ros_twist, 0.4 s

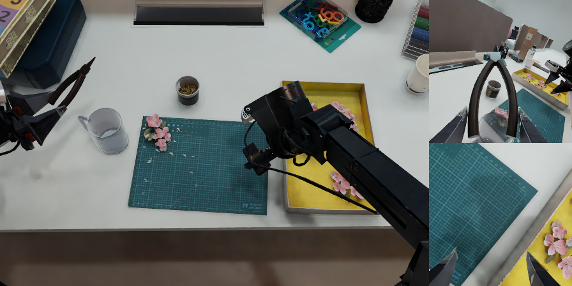R 346 -135 92, 30 17 -94, 55 -83 2, 68. L 396 285 191, 55 -83 0, -79 -53 31, 49. Camera -3 -5 851, 43 -2 -90, -1 -100 2

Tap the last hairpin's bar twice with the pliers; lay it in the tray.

right_twist: {linear: {x: 0.034, y: 0.112, z: -0.005}, angular: {x: 0.03, y: -0.07, z: -0.11}}
right_gripper: {position: 0.068}
left_twist: {linear: {x: 0.000, y: 0.000, z: 0.000}, angular: {x: 0.00, y: 0.00, z: 0.00}}
left_gripper: {position: 0.030}
